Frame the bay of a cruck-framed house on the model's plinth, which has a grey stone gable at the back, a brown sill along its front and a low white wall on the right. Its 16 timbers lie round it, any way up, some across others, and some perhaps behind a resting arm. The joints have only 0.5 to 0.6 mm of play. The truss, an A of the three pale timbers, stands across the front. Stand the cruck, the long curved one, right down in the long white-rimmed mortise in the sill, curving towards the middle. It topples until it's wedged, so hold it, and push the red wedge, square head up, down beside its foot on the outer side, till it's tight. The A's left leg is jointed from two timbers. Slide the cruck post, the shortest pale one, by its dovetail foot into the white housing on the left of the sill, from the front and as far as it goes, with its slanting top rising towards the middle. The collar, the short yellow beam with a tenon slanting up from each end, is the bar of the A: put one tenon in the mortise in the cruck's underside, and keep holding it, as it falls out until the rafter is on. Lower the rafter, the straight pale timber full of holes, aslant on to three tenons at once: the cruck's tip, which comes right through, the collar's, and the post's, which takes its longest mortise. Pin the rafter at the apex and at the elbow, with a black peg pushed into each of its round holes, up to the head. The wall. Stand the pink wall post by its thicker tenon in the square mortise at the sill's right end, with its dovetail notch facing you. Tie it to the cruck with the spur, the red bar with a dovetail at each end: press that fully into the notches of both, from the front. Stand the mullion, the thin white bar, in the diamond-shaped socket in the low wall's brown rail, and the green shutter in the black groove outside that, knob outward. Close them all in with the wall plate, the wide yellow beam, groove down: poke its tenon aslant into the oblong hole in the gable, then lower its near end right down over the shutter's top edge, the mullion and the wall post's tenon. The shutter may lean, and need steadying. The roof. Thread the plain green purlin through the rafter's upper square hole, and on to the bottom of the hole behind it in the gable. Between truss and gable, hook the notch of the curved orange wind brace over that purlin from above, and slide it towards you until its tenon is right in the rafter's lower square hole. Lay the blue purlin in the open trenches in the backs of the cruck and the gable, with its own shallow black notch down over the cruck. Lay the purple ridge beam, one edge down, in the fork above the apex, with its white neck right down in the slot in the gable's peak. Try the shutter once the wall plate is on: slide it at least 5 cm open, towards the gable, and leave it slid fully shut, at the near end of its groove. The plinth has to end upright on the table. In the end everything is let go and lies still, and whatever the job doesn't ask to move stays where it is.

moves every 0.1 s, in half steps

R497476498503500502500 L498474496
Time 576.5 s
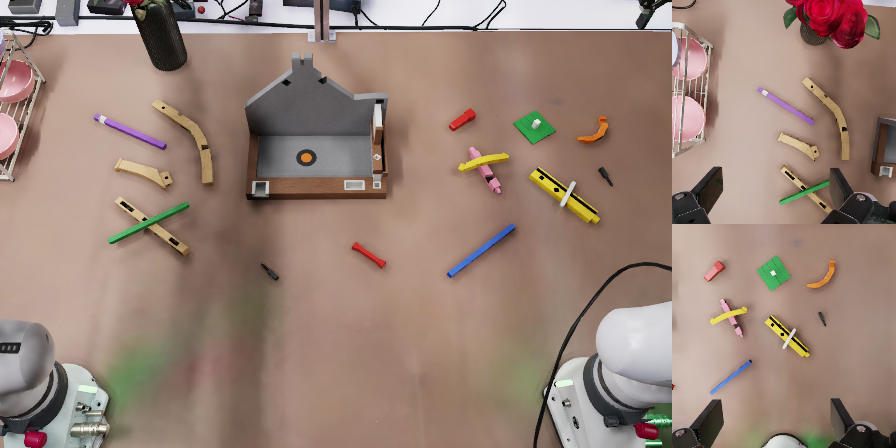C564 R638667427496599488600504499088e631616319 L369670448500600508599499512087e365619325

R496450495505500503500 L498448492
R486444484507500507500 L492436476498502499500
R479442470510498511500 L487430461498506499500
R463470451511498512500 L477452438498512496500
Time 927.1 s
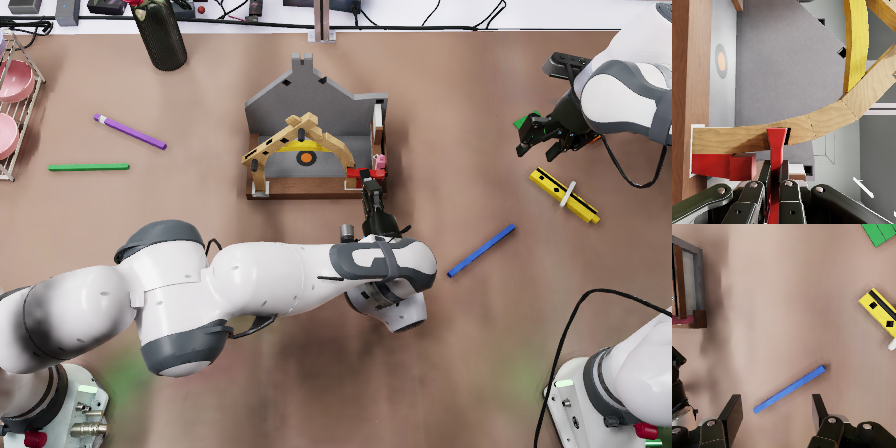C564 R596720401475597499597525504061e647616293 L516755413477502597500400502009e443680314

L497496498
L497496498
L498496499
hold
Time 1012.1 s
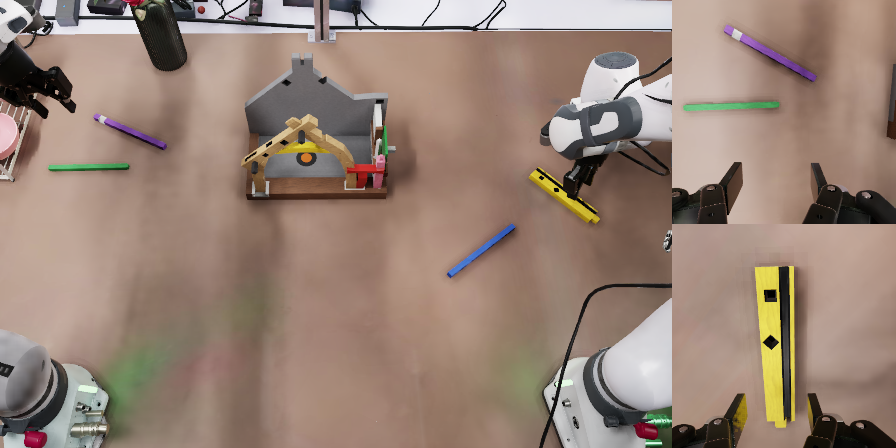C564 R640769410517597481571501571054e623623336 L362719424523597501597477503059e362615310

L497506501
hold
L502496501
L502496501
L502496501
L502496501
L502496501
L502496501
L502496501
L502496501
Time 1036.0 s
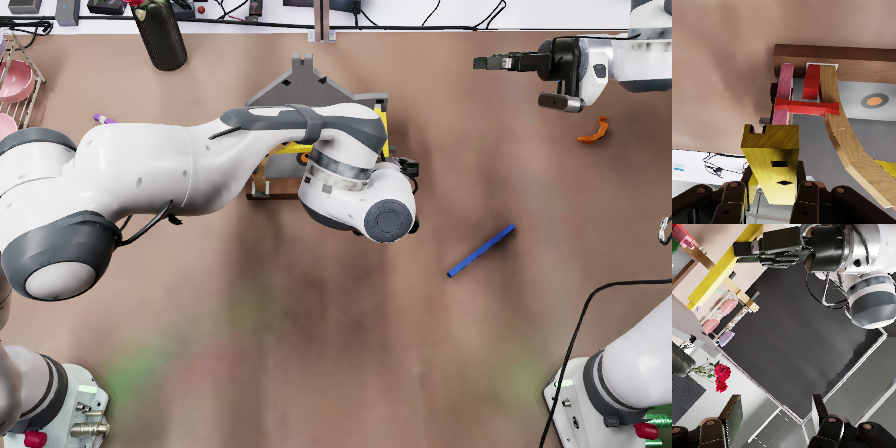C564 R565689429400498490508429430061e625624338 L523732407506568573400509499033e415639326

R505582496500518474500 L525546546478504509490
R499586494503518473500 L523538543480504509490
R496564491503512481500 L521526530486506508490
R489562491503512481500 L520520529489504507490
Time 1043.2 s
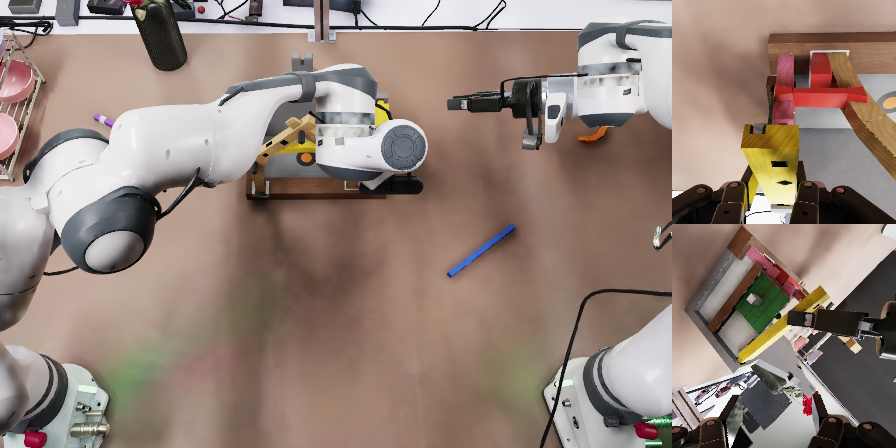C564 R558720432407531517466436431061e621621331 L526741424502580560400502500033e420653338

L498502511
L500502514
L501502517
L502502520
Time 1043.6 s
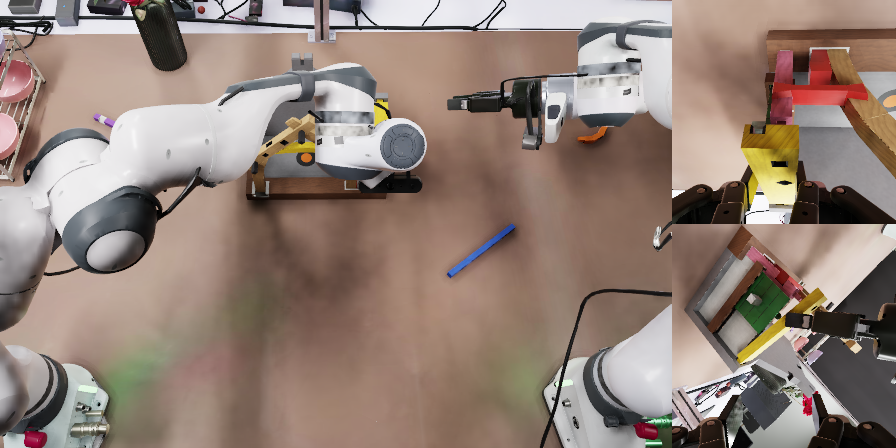C564 R558720432407531517466436431061e621621331 L526741425502580560400502499033e420654338

L501502517
L500500514
L501500510
L500500507
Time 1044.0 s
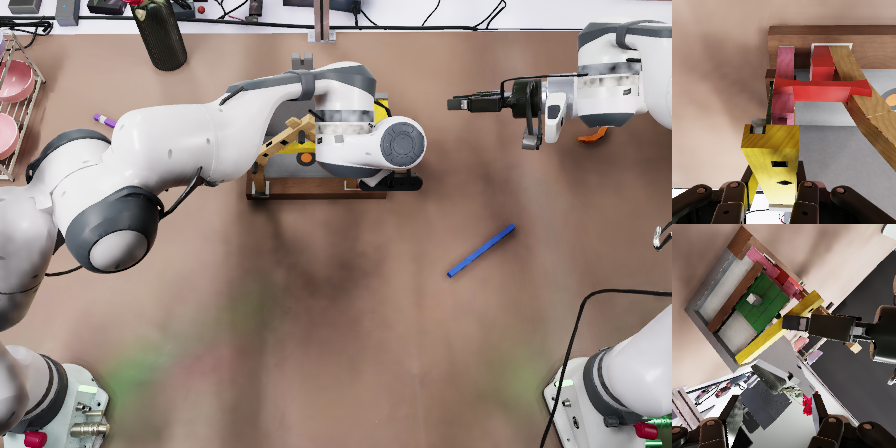C564 R558720432407531517466436431061e621621331 L526741426502580560400503499033e421655339

L500500507
L501500506
L500500504
L500500504
hold
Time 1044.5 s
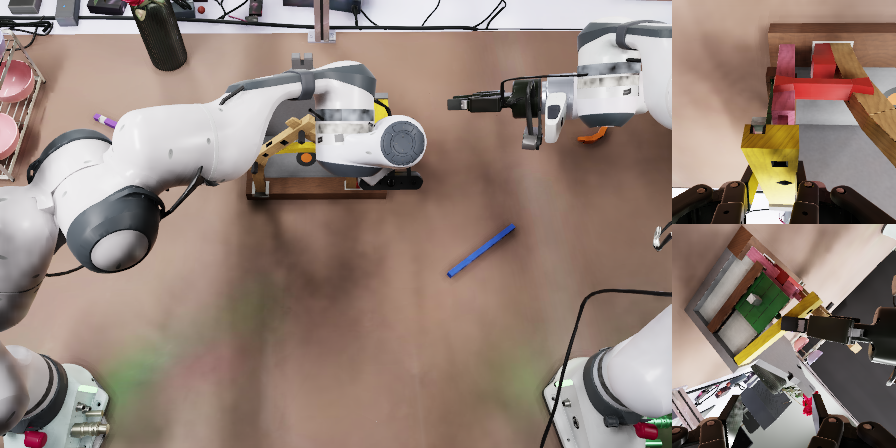C564 R558720432407531517466436431061e621621331 L526741427502580560400503499033e421655339

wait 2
L500500500500502500490
L500502500503500499490
L499504502
L499504502504500500490
L499506502507500500490
L499506502507500500490
L499506502507500500490
L499506502507500500490
L499506502507500500490
L499504502507500500490
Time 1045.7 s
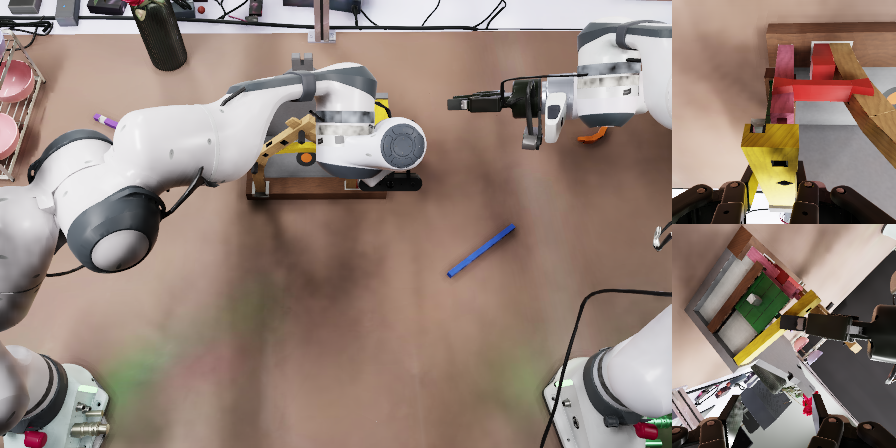C564 R558720432407531517466436431061e621621331 L526742427501579561400502499033e421655339

hold
hold
hold
L499496502
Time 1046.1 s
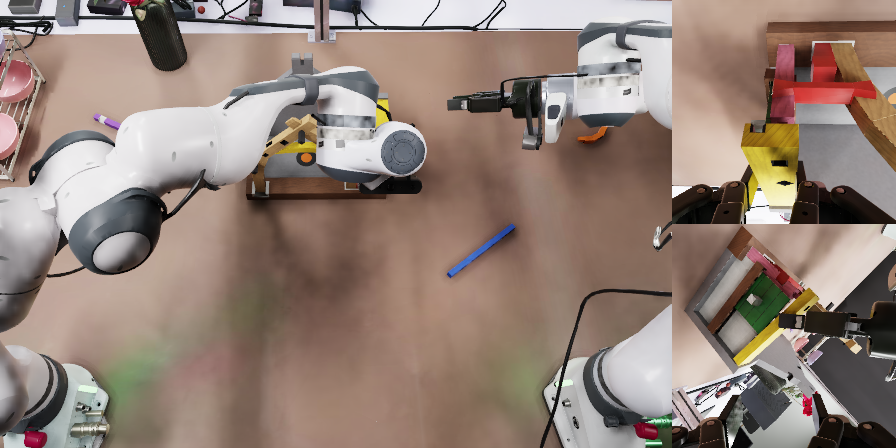C564 R558720432407532517466436431061e621621331 L526743427501578563400502499033e421655338

L499496502
L499496502
L499494502
L499494502
L499494502
L499494502
L499492502498502499490
L499492502
L499492502497502498490
L499492502
L498492503
L499492502
L499494502
L499494502
L499496502498502499490
L499496502501502498490
hold
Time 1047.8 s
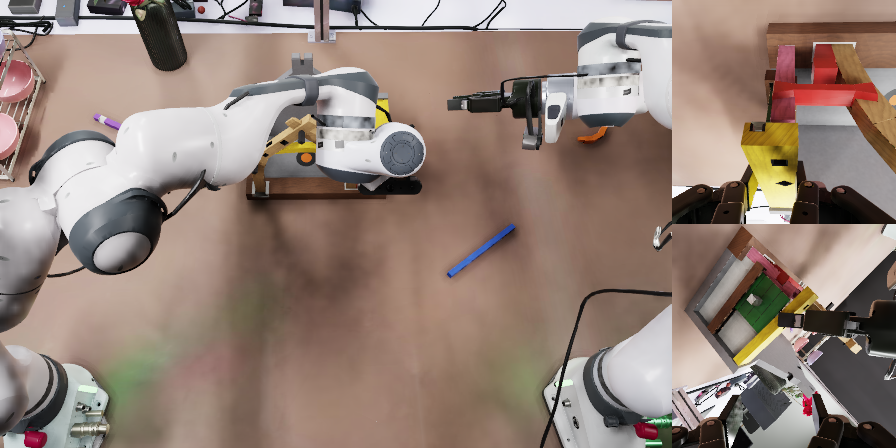C564 R558720432407532517466436431061e621621331 L526743427502578563400503499033e421655338

L499498502
L499496502503502499490
L499496502504500500490
L499496502
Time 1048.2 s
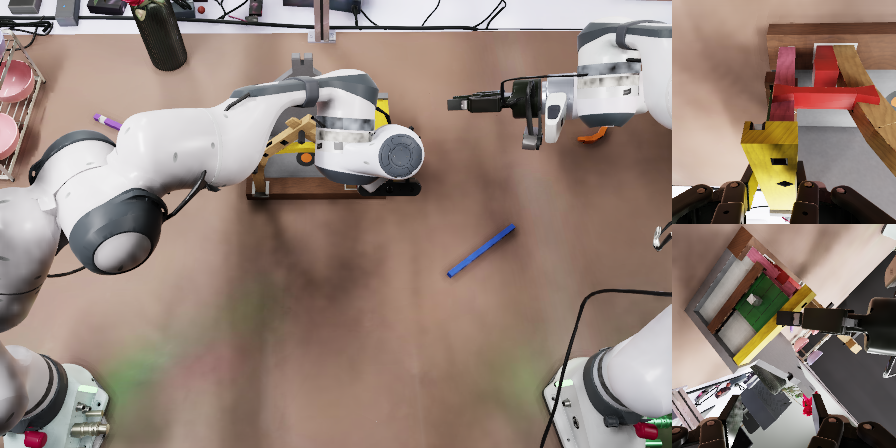C564 R558720432407532517466436431061e621621331 L526744427502577563400503500033e421655338

L499496502507500500490
L499496502507500500490
L499496502507500500490
L499496502
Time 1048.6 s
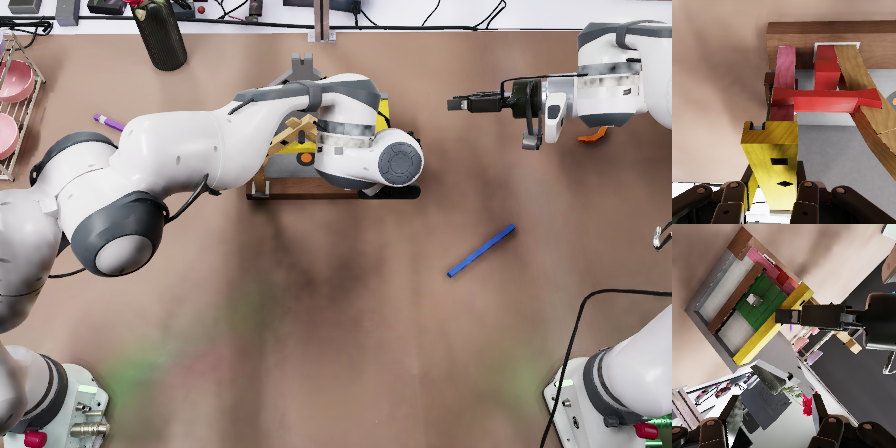C564 R558720432407532517466436431061e621621331 L526745427502576565400503500033e422655338

L499496502504500500490
L499496502506500501490
L499494502
L499494502
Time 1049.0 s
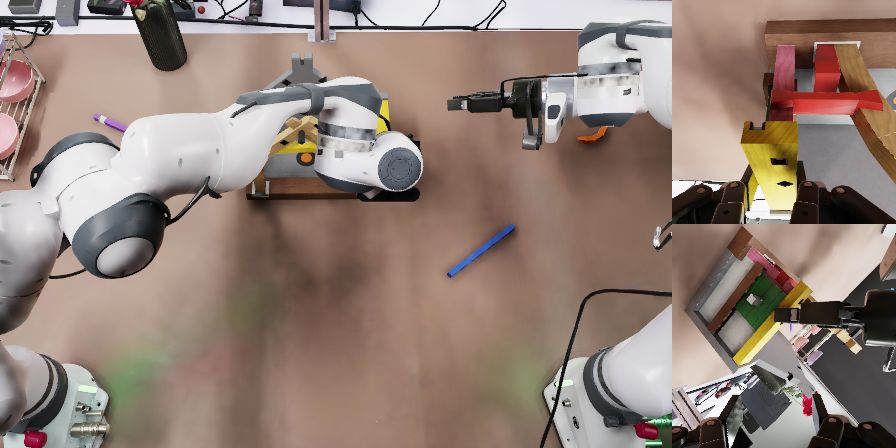C564 R558720432407532517466436431061e621621331 L526745427502574567400503500033e422656337

L499492502
L499492502
L499492502
L499492502
L499492502
L499492502
L499492502
L499492502
L499492502
L499492502
L499492502
L499496502
L499498502500502500490
L499502502
L499504502
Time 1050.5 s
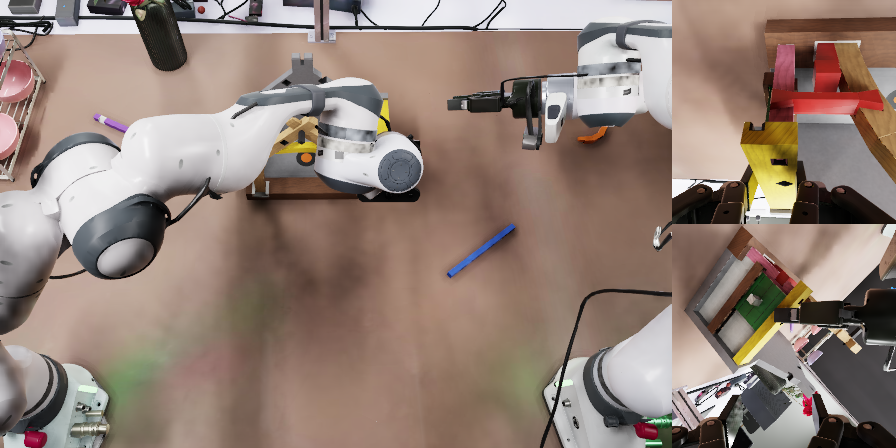C564 R558720432407532517466436431061e621621331 L526745427502574567400503500033e422655337

hold
hold
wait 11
L499504502500502500514
L499504502500502500512
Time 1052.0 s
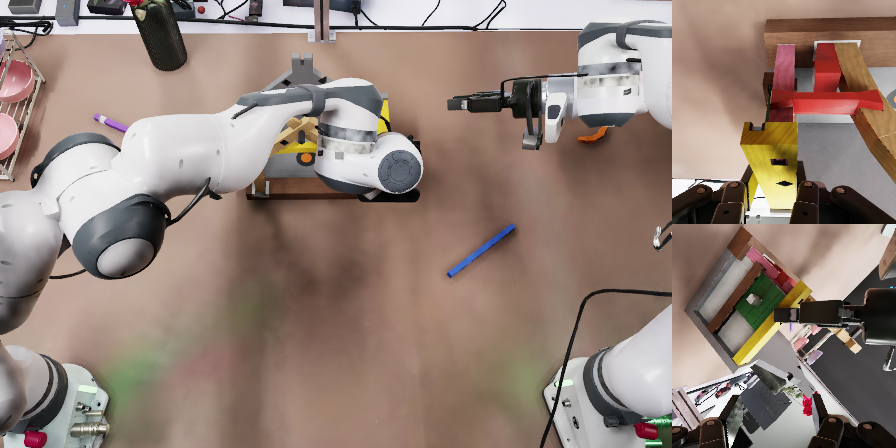C564 R558720432407531517466436431061e621621331 L526745427502574568400503501035e422655337

L499504502500502500512
L498504499498500499507
L499510490
L501510487
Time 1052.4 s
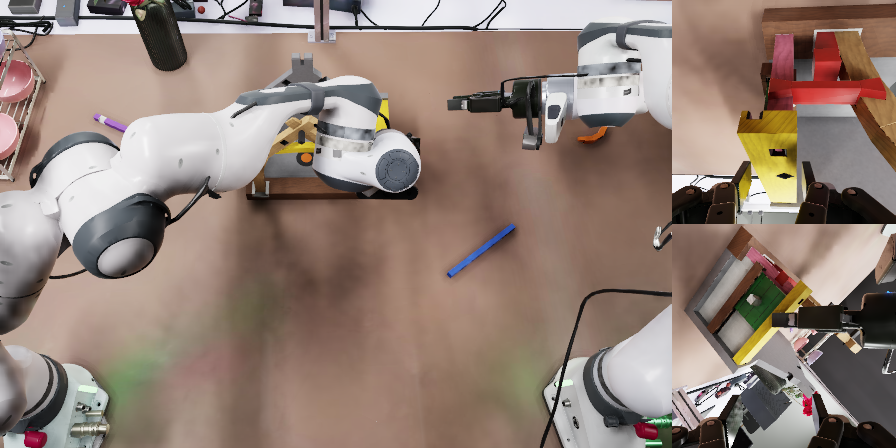C564 R558720432407531517466436431061e621621331 L526744429503572569400503502045e422655337

L501510487
L501510487
L500510488
L496510491
L497510493
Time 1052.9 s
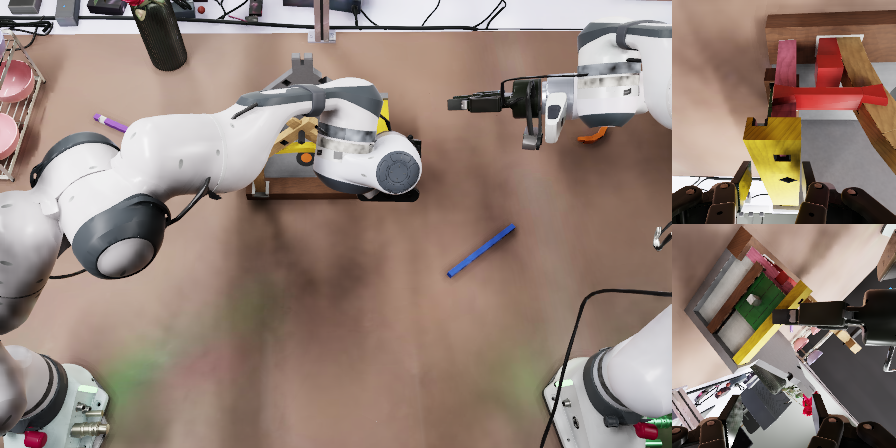C564 R558720432407531517466436431061e621621331 L527745427503573568400503502045e422655337

L495500490
L497490486
L497478479
L495466471
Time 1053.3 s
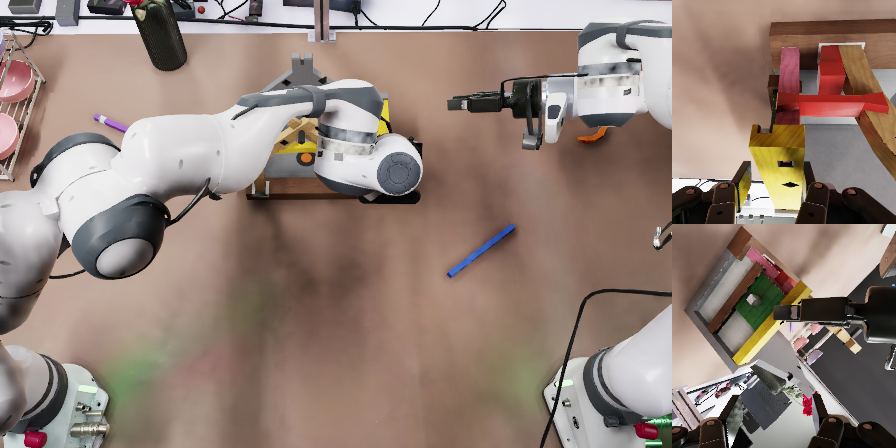C564 R558720432407531517466436431061e621621331 L527745426504574567400504502045e422655337

L490454463
L485444455
L486454463
L484466473
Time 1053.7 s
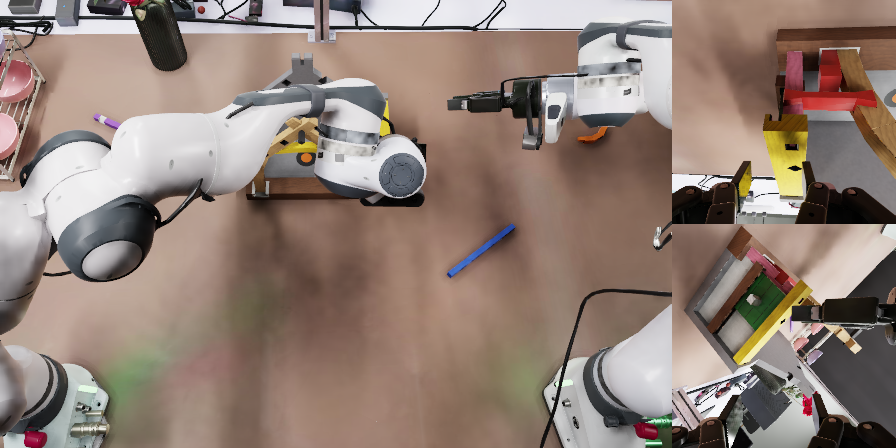C564 R558720432407531517466436431061e621621331 L528739421505574567400504502045e421651335

L482482487
L483492494
L483496497
L485494498
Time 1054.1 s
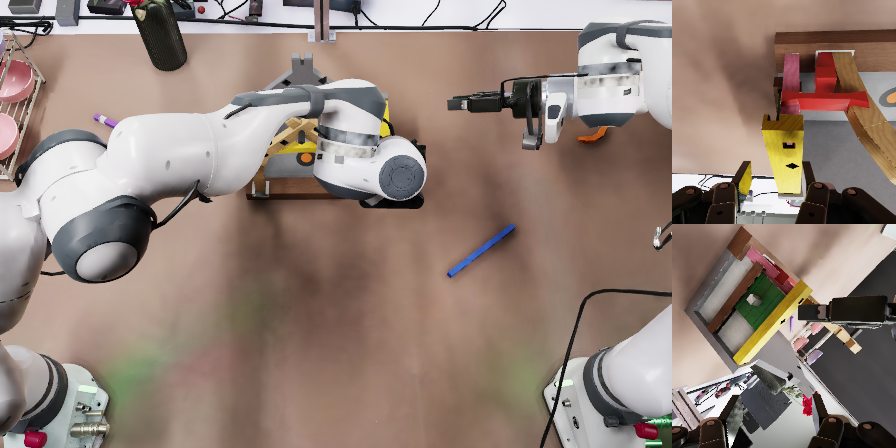C564 R558720432407531517466436431061e621621331 L527739420504574567400504502045e420650334

L488492500
L493490500
L494492501
L497496501
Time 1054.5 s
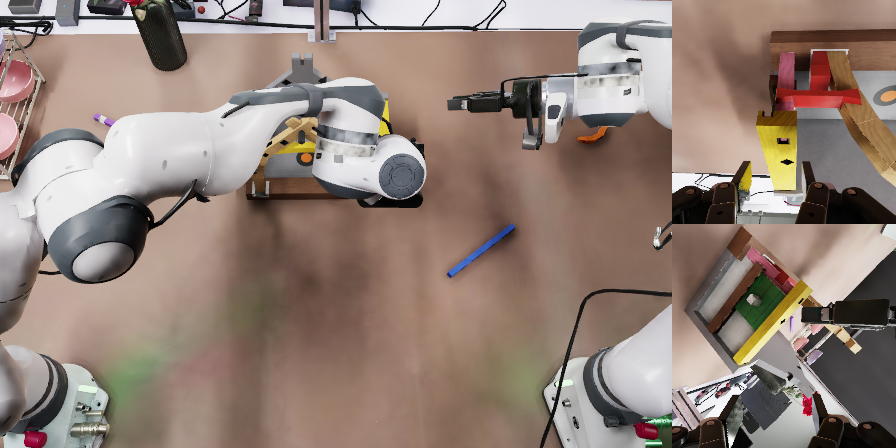C564 R558720432407531517466436431061e621621331 L526737419503574567400503501045e420649333

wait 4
L504502500
L504502500
L504502500
L504502500
L504502500
R498482499507496497500
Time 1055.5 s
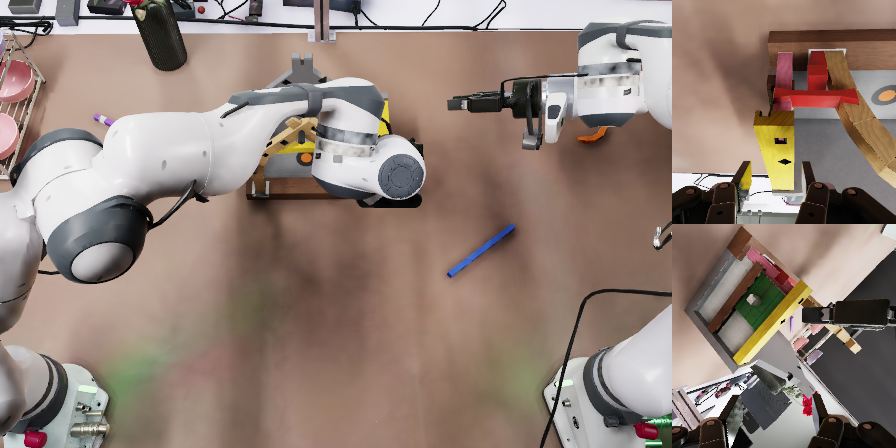C564 R558720432407532517466436431061e621620330 L526737419503574567400503501045e420648333

R498464499515490495500
R496460500526484493500
R494464501536480492500
R492502502543476492464
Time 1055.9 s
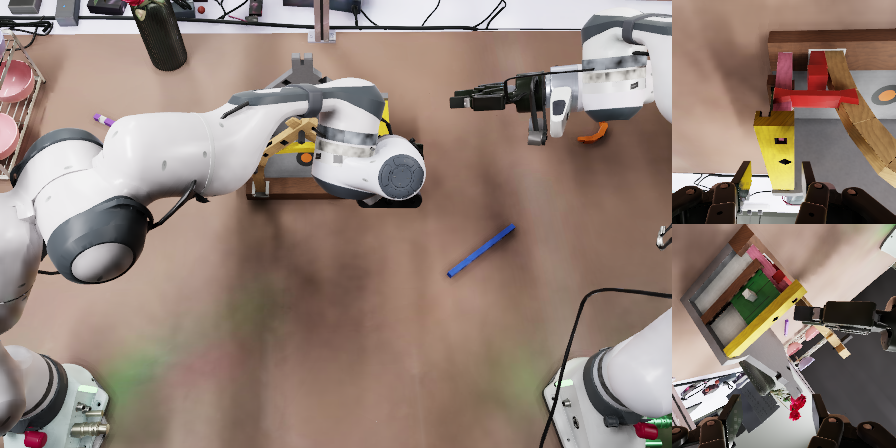C564 R558715431407533513470445423060e623619328 L526737419502574568400503501045e420648333

R488542500545474493464
R486578500543474496465
R485606502538474496481
R485618505534476498500
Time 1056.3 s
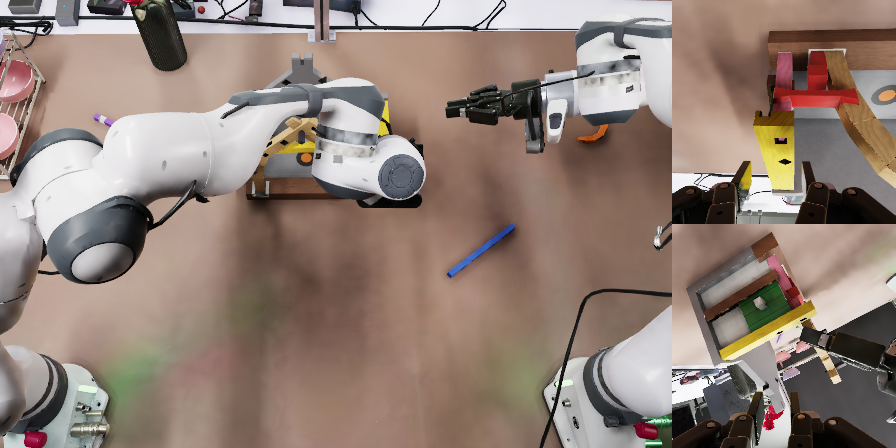C564 R557722427406534508479462410025e621621331 L526737419502574568400503501045e420648333

R481622512532480501500
R477616518533482504500
R472610525532484506500
R459606528535484508500
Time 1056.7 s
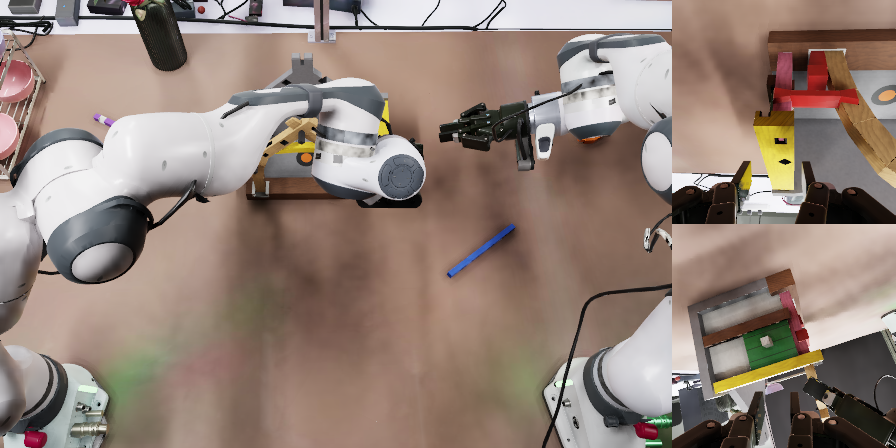C564 R555737424406534502489475404025e616627341 L526737419502574567400503501045e420648333

R449602529537484512500
R449586529533488511500
R443572530530490512500
R445556531526492512500
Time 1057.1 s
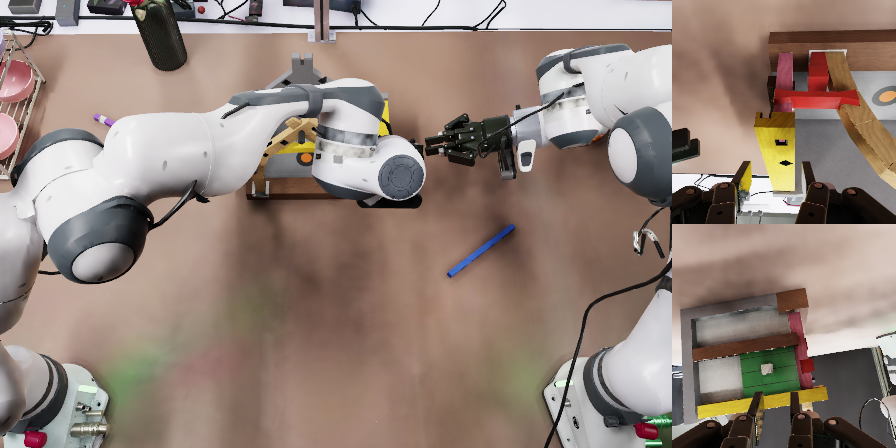C564 R549748424405531499498489401025e611633349 L526738419503574567400503501045e420649333

R445542531526494512500
R452536531521496511500
R458532530517498511500
R461530528512500507500
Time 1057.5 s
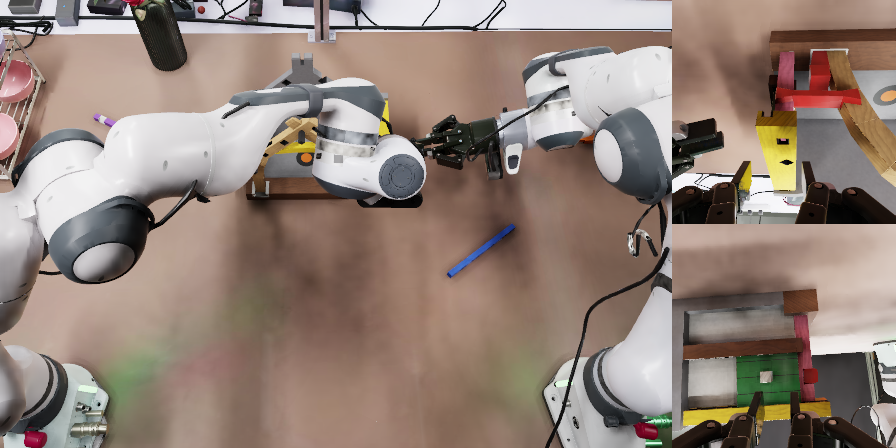C564 R544750424404529497502496400025e609637352 L526738420503574567400503501045e420649333

R464528527509502508500e490534531
R465526525509504508500e489532529
R467528526508504505500
R470530529508506505500
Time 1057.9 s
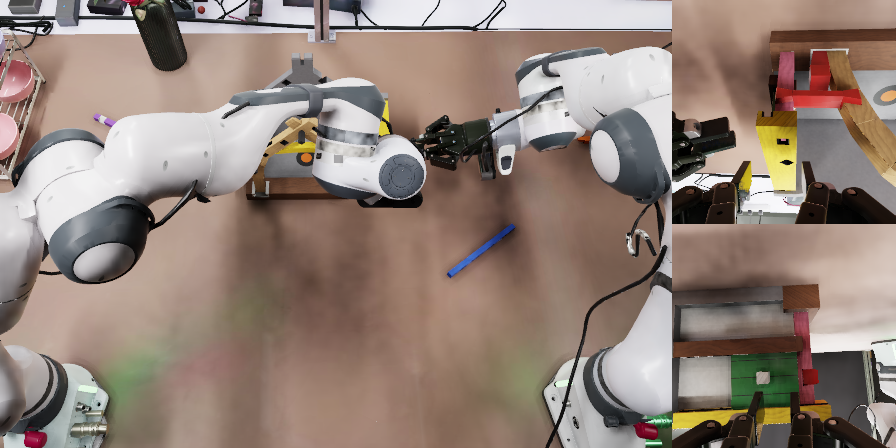C564 R540751424404528496504498400025e608638352 L526738420503574567400503501045e420649333

R474532531508506505500
R479532529507506504500
R482532529507506504500
R486530529508506503500
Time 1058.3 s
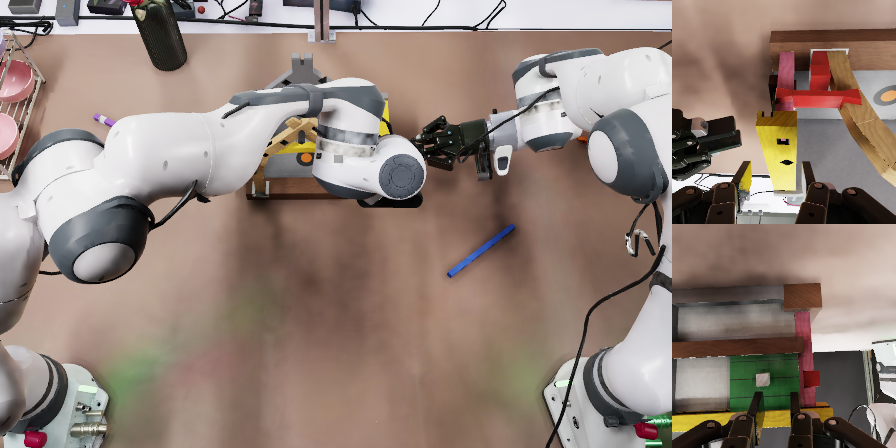C564 R539751424404527496504498400025e608638353 L526738420503574567400503501045e420649333

R486528529508506503500
R486528529505506503500
R487528528505506503500
R488526523505504503500
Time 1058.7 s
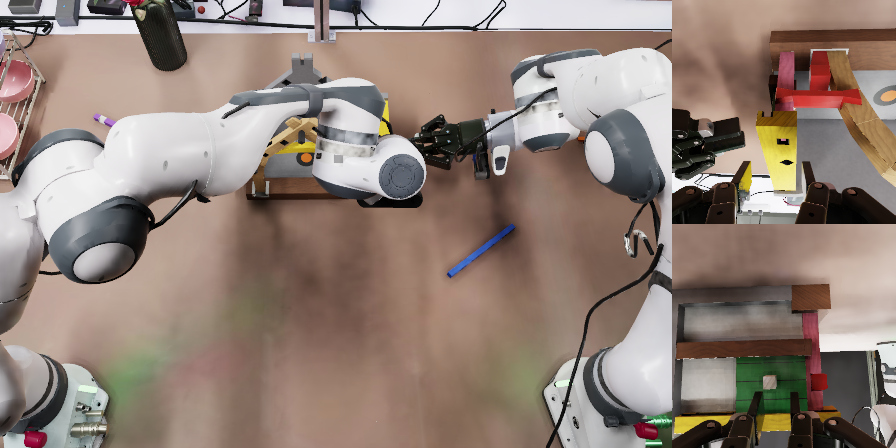C564 R538752426404527498502500400025e607639354 L526738420503574567400503501045e420649333

R492522516
R498512511
R501502506
R502492501
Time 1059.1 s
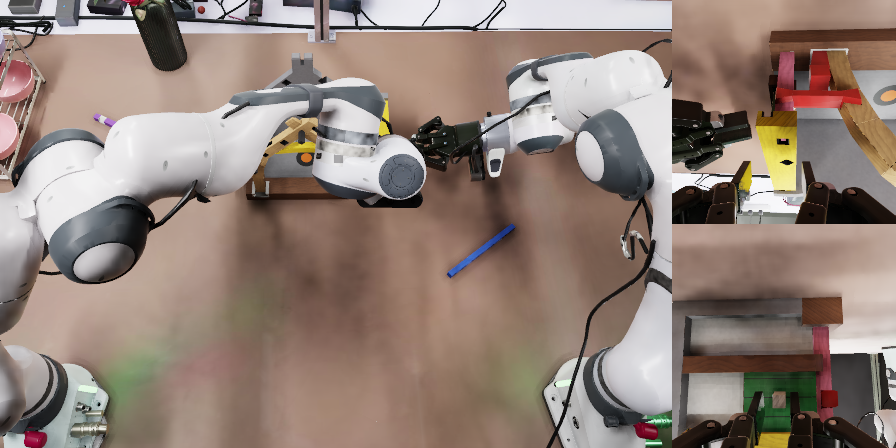C564 R537756428404526499502501400025e606642356 L526738420503574567400503501045e420649333

R501488498
R500488496
R500490493
R500490493
R500490493
R501490494
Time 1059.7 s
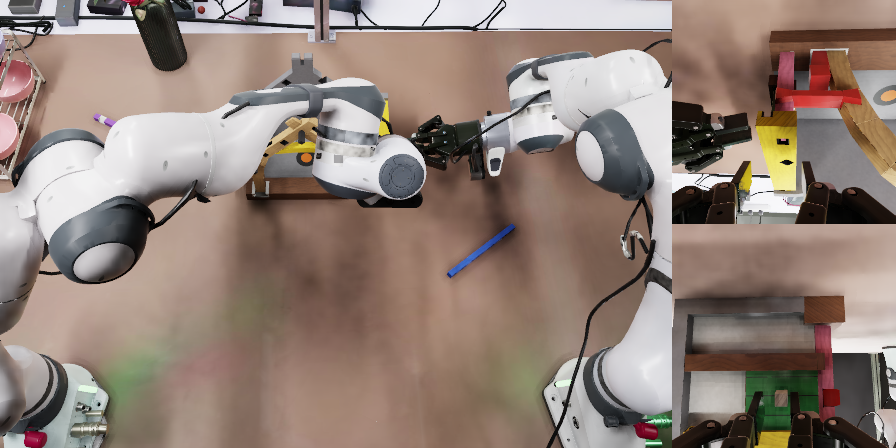C564 R537756428403526499502502400025e606642356 L526738420503574567400503501045e420649333

R501492494
R501492494
R503496492
R503498492
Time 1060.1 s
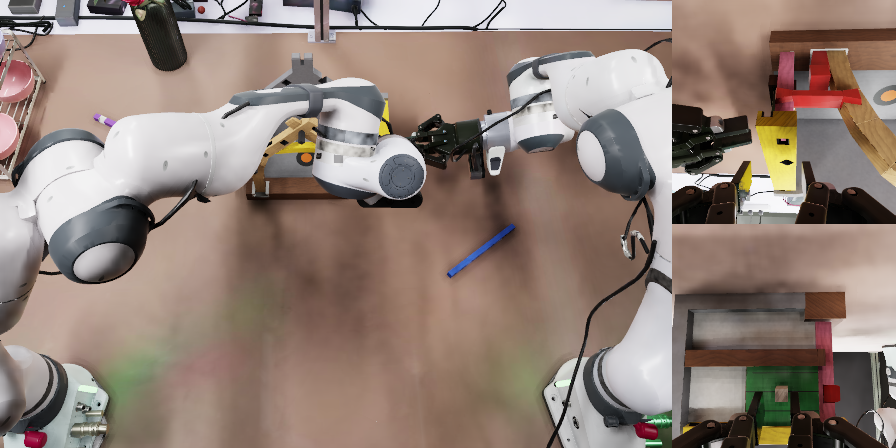C564 R537755428403526499502502400025e607642356 L526738420503574567400503501045e420649333

R503500492
R503500495
hold
hold
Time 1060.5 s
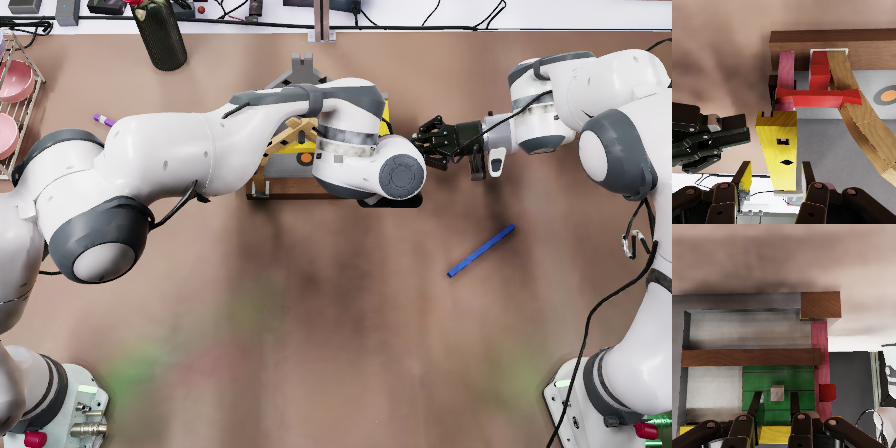C564 R537754427403526499501501400025e607641356 L526738420503574567400503501045e420649333

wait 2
R490504501
R478508501
R467510500
R458514502
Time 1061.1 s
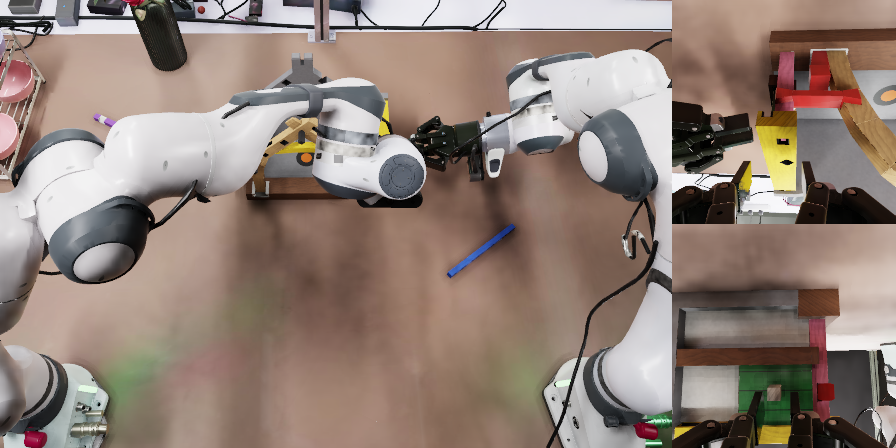C564 R535754426403525498502501400025e607641356 L526738420503574567400503501045e420649333

R457516508
R460520515
R469522535
R471522550
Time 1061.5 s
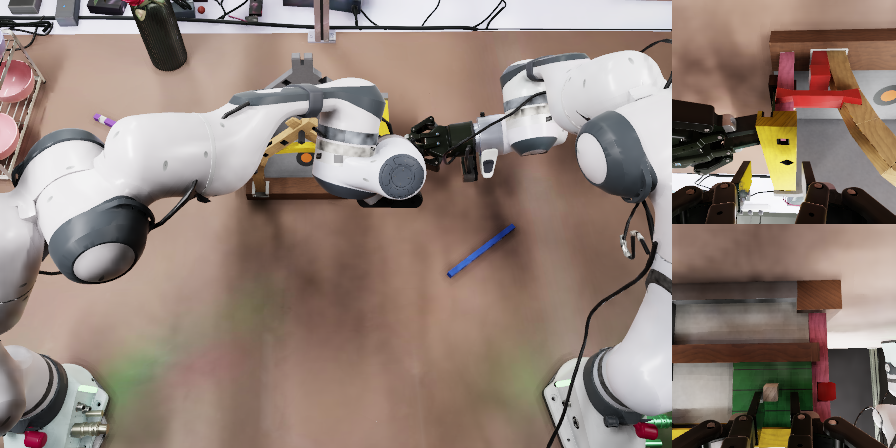C564 R532753427403524498502502400025e606642355 L526738420503574567400503501045e420649333

R477524566
R483528572
R487532570
R491534556
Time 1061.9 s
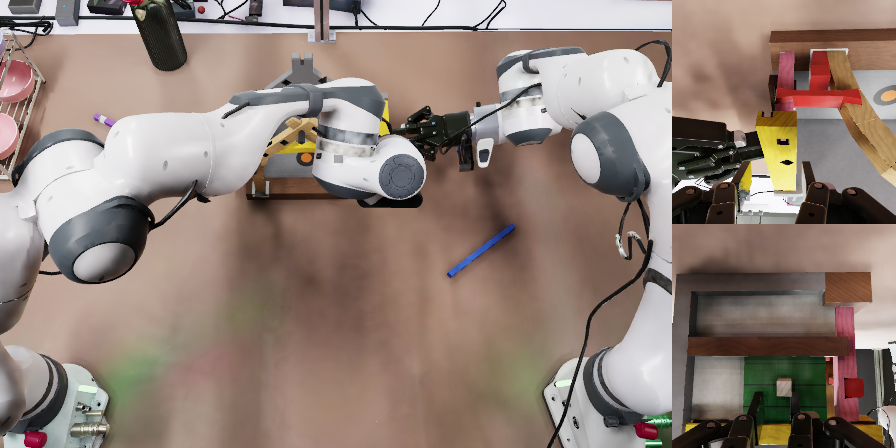C564 R530752433403525499502503400025e605644357 L526738420503574567400503501045e420649333

R491534551
R493532545
R493530545
R494530543
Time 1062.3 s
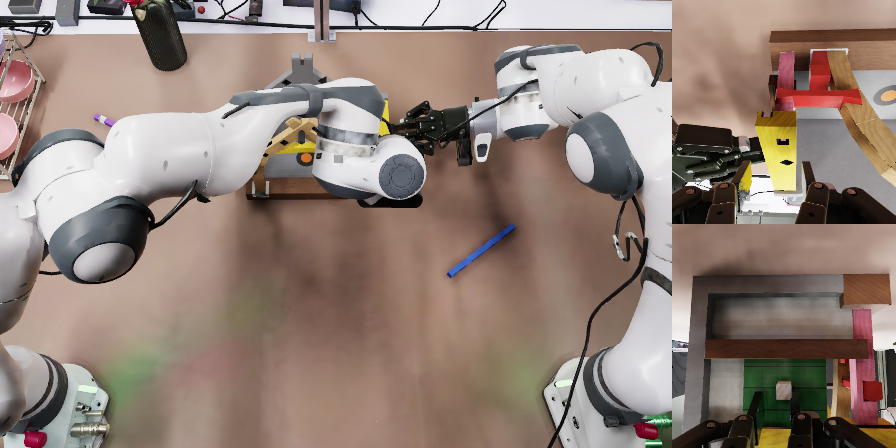C564 R530753437403525500501503400025e604646359 L526738420503574567400503501045e420649333

R495530542
R495530542
R495530537
R495530530
